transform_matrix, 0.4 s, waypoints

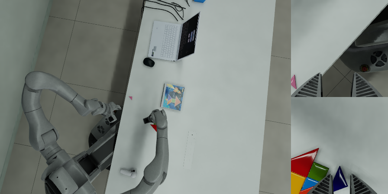R 538 -58 22, 1 1 -100, 36 93 1, 29. L 349 169 84, 17 -13 -98, -97 16 -19, 52. Camera 456 -37 1477, 9 10 -99, 76 -65 0
right matrix: -0.931 0.364 0.006 0.538 0.364 0.931 0.006 -0.058 -0.003 0.008 -1.000 0.022; gripper: 0.029
left matrix: -0.177 -0.969 0.171 0.349 -0.979 0.155 -0.132 0.169 0.102 -0.191 -0.976 0.084; gripper: 0.052

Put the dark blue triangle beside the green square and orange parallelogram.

right matrix: -1.000 0.011 0.002 0.543 0.011 1.000 0.003 -0.034 -0.002 0.003 -1.000 0.026; gripper: 0.022
left matrix: -0.177 -0.969 0.171 0.350 -0.979 0.155 -0.133 0.169 0.102 -0.191 -0.976 0.084; gripper: 0.053
